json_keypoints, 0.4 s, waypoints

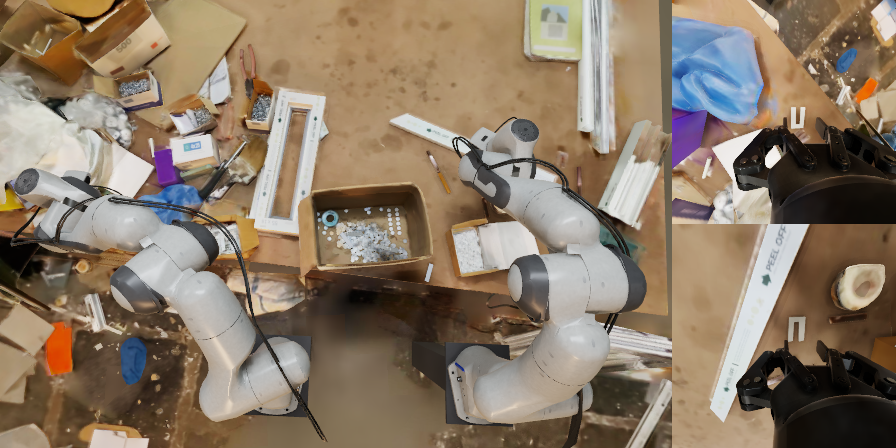R 614 -306 51, 0 1 -100, -100 -6 0, 54. L 418 882 57, -4 -1 -100, -65 76 2, 54. Camera 174 135 1285, 20 1 -98, 4 -100 0
{"right": {"points": [614.6, -306.8, 171.3, 651.0, -304.1, 51.1, 577.3, -308.2, 51.4]}, "left": {"points": [422.3, 882.6, 177.3, 394.0, 910.1, 58.2, 441.6, 853.9, 56.7]}}

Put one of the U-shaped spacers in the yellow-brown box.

{"right": {"points": [614.8, -306.8, 170.9, 651.7, -304.0, 50.8, 577.2, -308.1, 51.0]}, "left": {"points": [424.1, 889.4, 124.3, 399.5, 917.5, 4.3, 447.8, 860.9, 4.2]}}
